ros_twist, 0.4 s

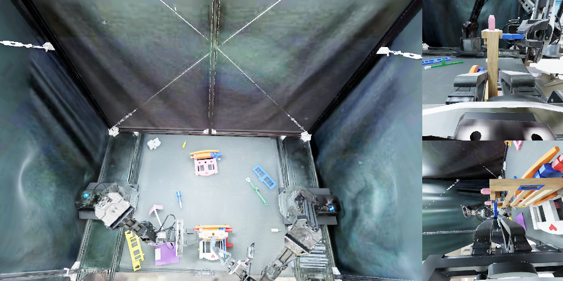R -219 -31 162, 69 73 -1, -1 -1 -100, 7. L -168 32 108, 4 -100 1, -100 -4 1, 15. Camera -262 9 1215, 47 -1 -88, 2 -100 2

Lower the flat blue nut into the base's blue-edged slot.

right_twist: {linear: {x: 0.010, y: -0.001, z: 0.001}, angular: {x: 0.09, y: -0.03, z: 0.05}}
right_gripper: {position: 0.000}
left_twist: {linear: {x: 0.004, y: -0.002, z: 0.000}, angular: {x: 0.00, y: 0.00, z: 0.00}}
left_gripper: {position: 0.000}
